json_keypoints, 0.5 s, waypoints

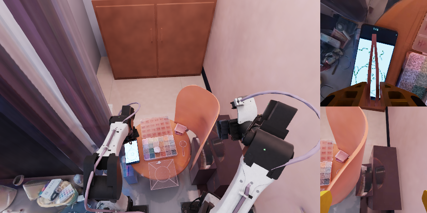R 200 -259 423, 77 -11 -63, 1 -98 17, 94. L 333 171 118, 24 10 -97, 38 -92 0, 12. Camera -111 17 894, 65 -3 -76, -6 -100 -2
{"right": {"points": [107.7, -246.0, 498.6, 199.6, -202.5, 413.0, 200.6, -314.7, 432.9]}, "left": {"points": [303.6, 159.1, 233.6, 338.7, 155.7, 117.8, 326.4, 185.5, 117.7]}}

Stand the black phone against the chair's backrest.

{"right": {"points": [106.9, -187.0, 516.2, 195.9, -126.6, 438.2, 211.6, -238.6, 452.7]}, "left": {"points": [299.4, 169.4, 285.3, 342.8, 166.3, 172.6, 333.9, 193.7, 172.1]}}
